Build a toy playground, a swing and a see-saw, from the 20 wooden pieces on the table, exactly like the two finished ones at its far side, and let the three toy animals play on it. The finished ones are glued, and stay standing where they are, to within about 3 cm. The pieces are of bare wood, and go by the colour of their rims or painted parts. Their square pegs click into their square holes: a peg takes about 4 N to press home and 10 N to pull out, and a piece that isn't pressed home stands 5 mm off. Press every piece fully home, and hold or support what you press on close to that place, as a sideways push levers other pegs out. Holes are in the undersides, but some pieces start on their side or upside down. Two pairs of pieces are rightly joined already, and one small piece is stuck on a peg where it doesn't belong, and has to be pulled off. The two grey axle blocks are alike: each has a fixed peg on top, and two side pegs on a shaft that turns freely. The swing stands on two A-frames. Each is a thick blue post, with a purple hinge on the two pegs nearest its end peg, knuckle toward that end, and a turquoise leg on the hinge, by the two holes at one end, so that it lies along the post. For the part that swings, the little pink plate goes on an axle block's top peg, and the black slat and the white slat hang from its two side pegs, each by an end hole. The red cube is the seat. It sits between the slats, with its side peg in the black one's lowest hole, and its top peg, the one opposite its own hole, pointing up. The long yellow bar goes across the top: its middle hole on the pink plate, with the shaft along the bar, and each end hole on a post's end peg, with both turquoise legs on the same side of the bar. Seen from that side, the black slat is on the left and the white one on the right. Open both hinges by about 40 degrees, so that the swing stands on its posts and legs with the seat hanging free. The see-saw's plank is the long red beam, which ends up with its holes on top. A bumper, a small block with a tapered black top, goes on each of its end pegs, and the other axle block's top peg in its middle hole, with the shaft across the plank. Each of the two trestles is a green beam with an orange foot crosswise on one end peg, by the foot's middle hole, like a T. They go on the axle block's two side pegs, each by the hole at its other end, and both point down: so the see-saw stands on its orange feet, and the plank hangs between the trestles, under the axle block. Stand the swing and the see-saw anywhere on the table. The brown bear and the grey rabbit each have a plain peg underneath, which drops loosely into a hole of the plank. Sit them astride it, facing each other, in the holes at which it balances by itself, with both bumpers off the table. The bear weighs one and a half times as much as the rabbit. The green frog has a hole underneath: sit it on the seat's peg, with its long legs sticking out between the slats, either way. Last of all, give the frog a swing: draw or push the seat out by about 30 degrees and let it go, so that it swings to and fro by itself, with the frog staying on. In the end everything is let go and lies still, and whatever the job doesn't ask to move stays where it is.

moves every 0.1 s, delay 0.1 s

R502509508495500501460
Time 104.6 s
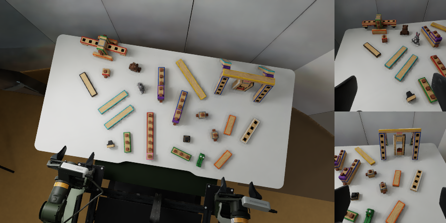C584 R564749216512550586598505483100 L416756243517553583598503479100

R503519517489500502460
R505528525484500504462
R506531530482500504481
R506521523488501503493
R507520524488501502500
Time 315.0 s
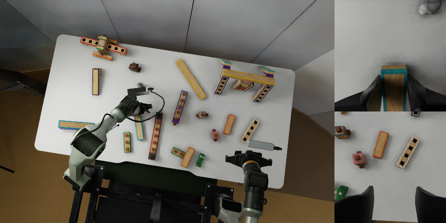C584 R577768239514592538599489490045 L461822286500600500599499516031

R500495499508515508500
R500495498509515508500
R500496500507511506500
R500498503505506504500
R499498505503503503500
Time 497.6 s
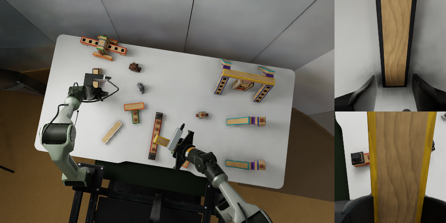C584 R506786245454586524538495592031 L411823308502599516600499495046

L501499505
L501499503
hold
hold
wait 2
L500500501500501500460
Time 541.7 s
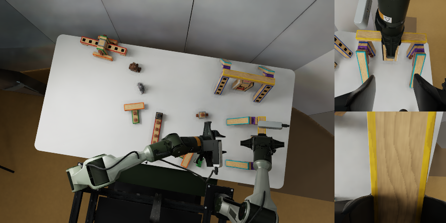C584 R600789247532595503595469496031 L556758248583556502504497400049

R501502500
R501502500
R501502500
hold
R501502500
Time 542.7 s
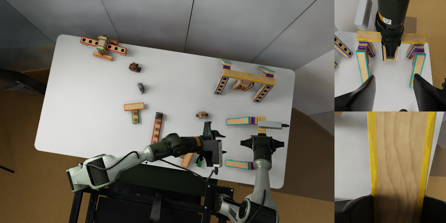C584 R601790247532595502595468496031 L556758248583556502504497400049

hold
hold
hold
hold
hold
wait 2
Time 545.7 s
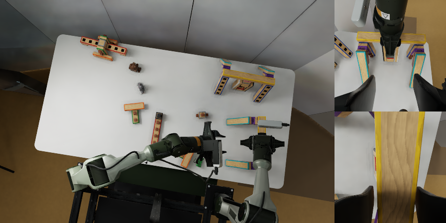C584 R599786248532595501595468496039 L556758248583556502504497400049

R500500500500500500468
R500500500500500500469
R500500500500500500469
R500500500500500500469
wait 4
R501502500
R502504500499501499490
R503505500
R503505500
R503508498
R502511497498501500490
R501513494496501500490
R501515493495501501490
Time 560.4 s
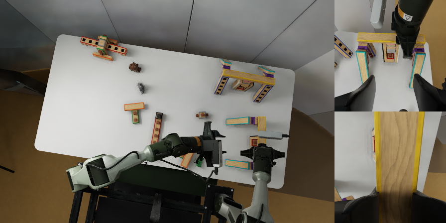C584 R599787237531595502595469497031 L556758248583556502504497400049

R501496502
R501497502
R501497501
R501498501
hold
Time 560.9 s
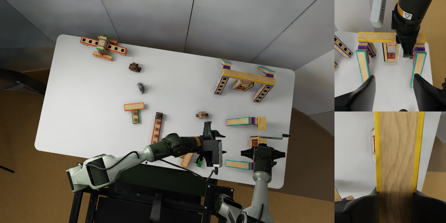C584 R600787237531595501595469497031 L556758248583556502504497400050

hold
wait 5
R500502500
R500504500
R500504500
R500504500
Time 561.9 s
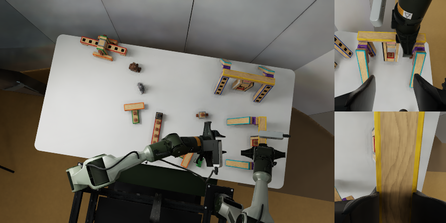C584 R600787237531595501595469496031 L556758248583556502504497400050

R500504500
R500504500
R500503500
R500502500
hold
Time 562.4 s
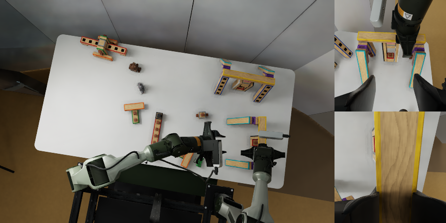C584 R600787237531595502595469496031 L556758248583556502504497400050

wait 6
R500502500500500499516 L495508505496497503500
R500504500500500499516 L489517511492494506500
R500504500500500500514 L481526517488491510500
R499504497 L476533521485488513500
R497505495 L481525516489491510500
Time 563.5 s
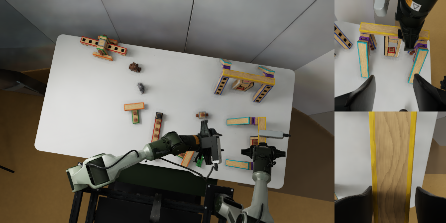C584 R600787239533594504594467496045 L553763250579561502510490401050

R495497495497500501500 L480526515489490511500
R492488494497500501500 L477529517488488512500
R493489494497501501500 L482524512490491510500
R490484492498502502500 L478527514489489511500
R486480492499502503500 L475530517489487512500
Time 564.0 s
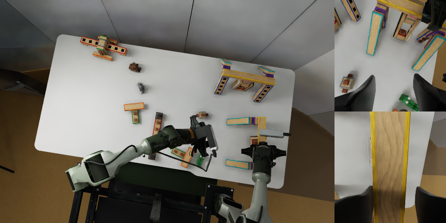C584 R600784240534594505594466496045 L545771256570571503527478406050

R487484492499502504500 L479526513490489510500
R484486492502503505500 L476528515490488511500
R480488492505504507500 L473530516489487512500
R482491492504503506500 L478526512491489510500
R481494492505503507500 L474529513491488512500
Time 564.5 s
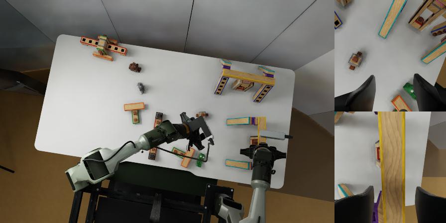C584 R596776240532594511595469490045 L536779262560580504545471415050

R480496491506504508500 L471531514491486513500
R482499491504503507500 L476526510492489511500
R481499491504504507500 L472528511492487512500
R480498493506504508500 L469530513491486513500
R483500493505503507500 L474525510492488510500
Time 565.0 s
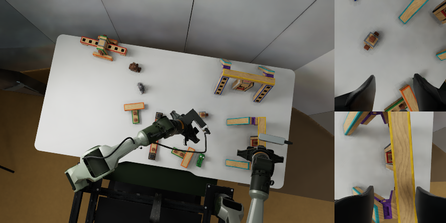C584 R590772239527594521596477483045 L526788267547588505564470429050

R483499494506503507500 L471527511492487512500
R482498495507503508500 L467529511492485513500
R484499496506503507500 L472525508493487511500
R483498497507503507500 L468527509494487512500
R482498497508504508500 L465528510493485513500
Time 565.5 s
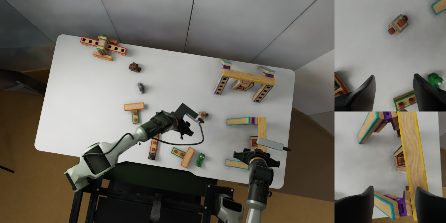C584 R585770239522593529596485478045 L516795270535593504577473443050

R484499497506503507500 L471523507494487511500
R483498497506503507500 L467525507494486513500
R483498497507503507500 L464527507494485514500
R485499497506502506500 L469523506495487512500
R486500497505502507500 L467524505495487512500
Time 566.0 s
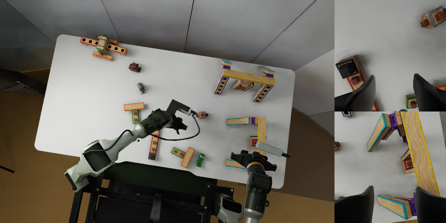C584 R581767239518590539596493472045 L505802273522598503590481460050

R488501497504501506500 L468522505495488512500
R488501497504501506500 L469521504495488512500
R490502497502501505500 L475518503496491510500
R493503497501500503500 L479517501497493508500
R495504497 L482517500497494507500
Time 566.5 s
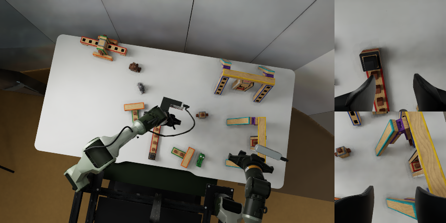C584 R578765239515588545595499470045 L496808276511599502596490475050

R496504497 L483517500497495506500
R496505497 L485516501497496506500
R496505497 L486514501498496505500
R497504498 L487513500498497505500
R498502499 L487513500498497505500
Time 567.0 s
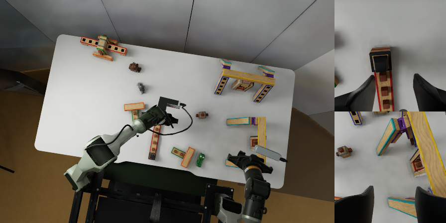C584 R577766238513588545595501470045 L492812276506600500598494480050

L487514500498497505500
L489512500499497505500
L491509500499498504500
L493507500499499503500
L494506500499499503500
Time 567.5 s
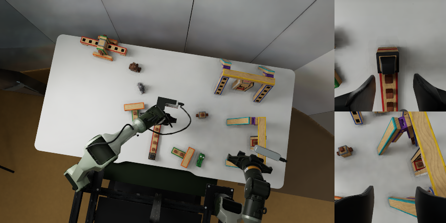C584 R577766238513588545595501470045 L490814276503600500599497483050

L494506499
L494506499
L496505500
L497503500
L497502500
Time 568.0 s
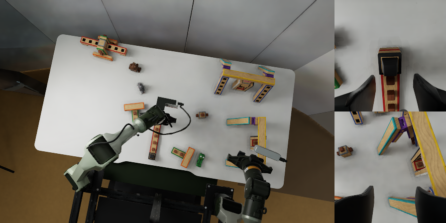C584 R577766238513588545595501470045 L489815276502600500599498484050

hold
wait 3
L500506500
L500512500
L500514500
L501511500
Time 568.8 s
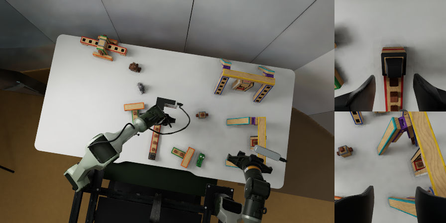C584 R577766238513588545595501470045 L487818275499600498599501484050

L503508502
L504507503
L504508503
L504509503
L503509503
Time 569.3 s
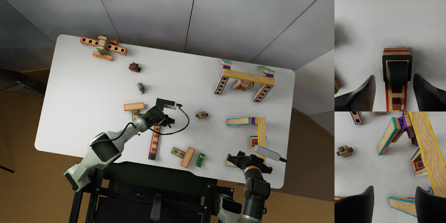C584 R577766238513588545595501470045 L487822275499600498599501484050

L503507503
L503504503
L504502503
L504501503
L504501503
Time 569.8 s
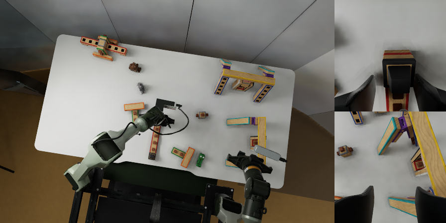C584 R577766238513588545595501470045 L487823275499600498599501484050

L503500502
L502500501
hold
hold
hold
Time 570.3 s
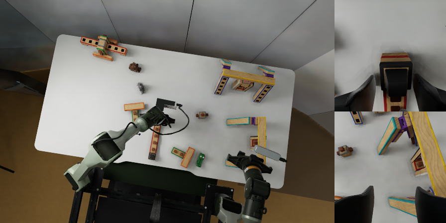C584 R577766238513588545595501470045 L488824276500600499599500484050

L500500500499500500460
L500500500499500500460
L500500500499501500465
L500499500500500500470
L500499500500500500470
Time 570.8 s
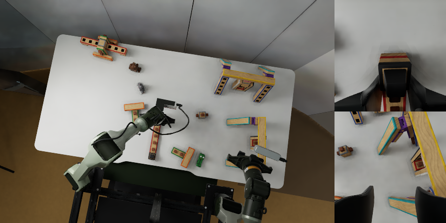C584 R577766238513588545595501470045 L488824276500600499599500484031

L500499500500500500470
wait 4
R490504510502495501500 L501492501
R480508521504489502500 L501485502500499499490
R472511529507486503500 L503481506501496498490
R469512534509484503500 L505477510503494497490
R470511533508485503500 L507478512503493497490
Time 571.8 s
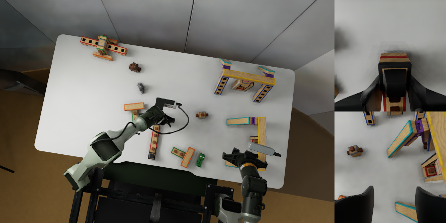C584 R569769244504586550598505483045 L488821277501600500599499486031

R469511531508486502500 L507481513504491496490
R467511530509486502500 L506484514504490496490
R465513530509486502500 L506485516504489496490
R476508522507490501500 L505488513504492497490
R476507521507491501500 L506488514504492496490
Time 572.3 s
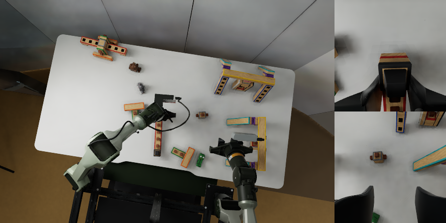C584 R557774254491583556600509501045 L489817281504600503600496497031

R472509522507491500500 L506488514504491496490
R466512525508489500500 L507486517505490495490
R476509519506492500500 L507488514504492496490
R475509519507493500500 L507488515504492495490
R471511519508492499500 L508487516505492495490
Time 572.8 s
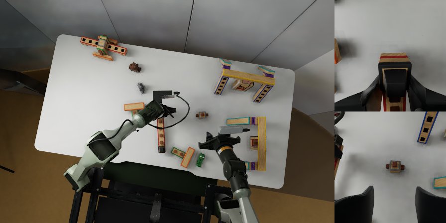C584 R546779261483578560598510515045 L490815285506600506600494507031

R465513522509491498500 L508486518505490494490
R476509517507493498500 L507488515505492495490
R475509517508494497500 L507488516505492495490
R471511517509493496500 L508487517505492495490
R465513520511492495500 L509485519505490494490
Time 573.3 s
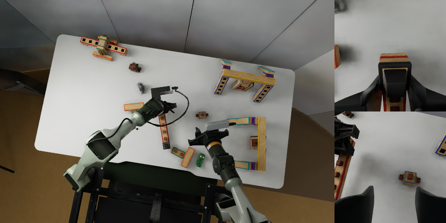C584 R534784267477574563596507527045 L491813289509599510598490517031

R476508515509495496500 L508488515505492495490
R475508515510496495500 L507489515505492495490
R470509516511495494500 L506488517505491494490
R465512518513494492500 L507487519505490493490
R464511518515494491500 L507486521505489493490
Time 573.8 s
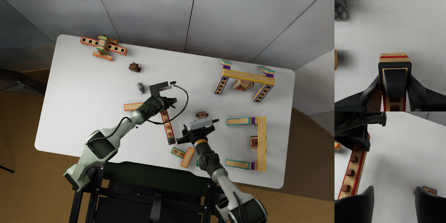C584 R522791271476569568593497537045 L492811293512598514595485527031

R467509516515495491500 L507486520505490493490
R471507514514496491500 L507487518505491494490
R480503512511497494500 L506490514504493495490
R486503514509498496500 L506491512503495496490
R490503515507499497500 L506492510503496496490
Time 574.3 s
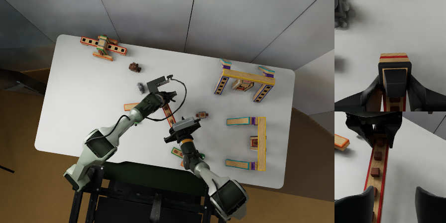C584 R510797275478562575589481542045 L493808299515597520590478538031

R490504515506499498500 L505492509503496496490
R491502513506499498500 L505493508503496497490
R492501511506499498500 L505493508503497497490
R492500511505499498500 L505493508503497497490
R492500511505499498500 L505493508503497497490
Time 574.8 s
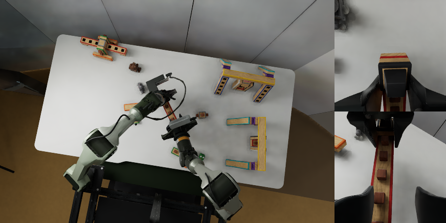C584 R507800278479560577588477542045 L493808300516596521588477541031

R492500510505499498500 L505493508503497497490
R494500509505499499500 L505494508503498497490
R496498507504499499500 L505494507502499497490
R498496506503500500500 L505494506502499498490
R498495506503499500500 L505494505502499498490
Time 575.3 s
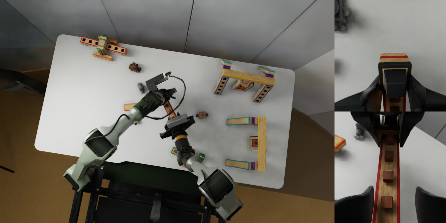C584 R506802280479559578587475542045 L493807301516596522587475542031

R498495505503500500500 L505495504502499498490
R498496505503500500500 L503496502
R499496505 L503497502
R499498503 L502498502
L501498501
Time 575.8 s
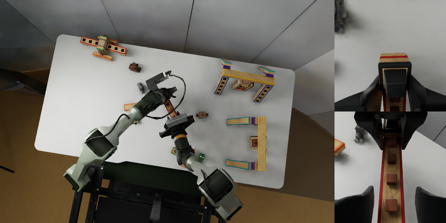C584 R505801281479557579587474542045 L494806302517596523586474543031

hold
hold
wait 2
R499503505
R498507510
R498506509
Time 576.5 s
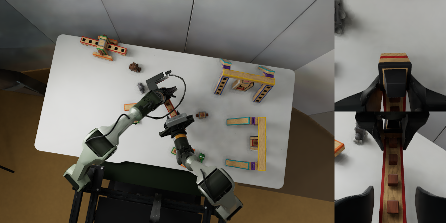C584 R505801282479557580587473542045 L494806303518596524586473543031

R499507510
R499506510
R499507510500500502500
R500505507
R500504506
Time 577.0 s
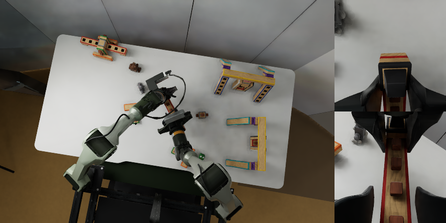C584 R503804285478556579586473543045 L494806303518595524586473543031

R500504507
R499504508
R500505508
R500504506
R501502504
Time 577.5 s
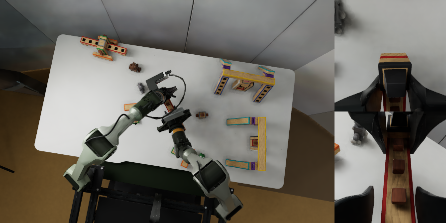C584 R502806288477556579586473544045 L494806303518595524586473543031

R502501502
R502501501
R503501501
R502501501
R502500501
hold
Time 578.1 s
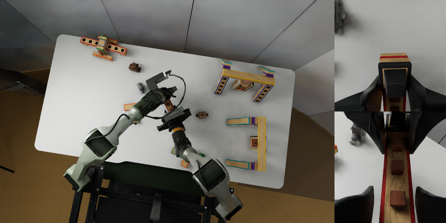C584 R502806288477556580586474543045 L494806303518595524586473543031

hold
hold
R500500499499500500460
R500500499499500500460
R500500499499500500468
R500500499499500500469
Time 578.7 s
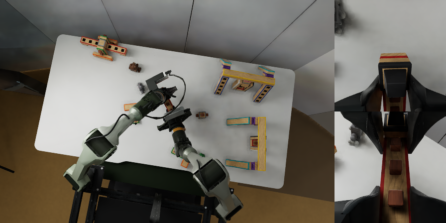C584 R502806289477556580587474543031 L494806303518595524586473543031

R500501499499500500469
R500500500500500500469
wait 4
L500500500500500500518
L500499500500500500518
L500500500500500500516
hold
R500498501
